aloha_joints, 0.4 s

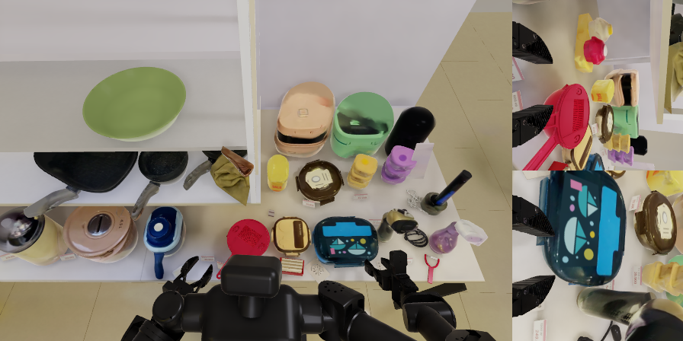R joints -45 -142 97 -140 -80 -8 6, 231 -476 117, 67 8 -73, 12 -99 0, 55. L joints 91 29 22 -148 20 -21 -10, 212 205 139, 85 -47 -25, -48 -88 0, 59. Camera -126 -30 1321, 55 2 -83, 2 -100 -2
[1.593, 0.510, 0.389, -2.591, 0.351, -0.366, -0.170, 0.56, -0.782, -2.479, 1.701, -2.436, -1.394, -0.146, 0.110, 0.52]

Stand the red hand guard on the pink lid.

[1.593, 0.510, 0.389, -2.591, 0.351, -0.366, -0.170, 0.57, -0.805, -2.442, 1.731, -2.511, -1.300, -0.185, 0.062, 0.54]
